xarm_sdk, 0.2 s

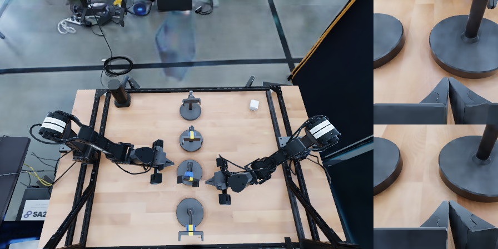R -123 -74 28, 1 82 -57, 100 -2 -1, 0. L -39 86 31, 0 -82 -57, -100 0 0, 0. Camera -261 18 923, 42 0 -91, -2 -100 0
right.set_servo_cartesian([-123.5, -73.9, 27.7, -179.0, -55.0, 88.3])
right.set_gripper_position(0)
left.set_servo_cartesian([-39.1, 86.3, 30.7, 179.9, -55.1, -90.0])
left.set_gripper_position(0)

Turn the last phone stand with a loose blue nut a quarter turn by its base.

right.set_servo_cartesian([-121.8, -74.6, 26.8, -179.7, -54.7, 90.1])
right.set_gripper_position(4)
left.set_servo_cartesian([-34.3, 86.2, 28.6, 180.4, -55.0, -90.7])
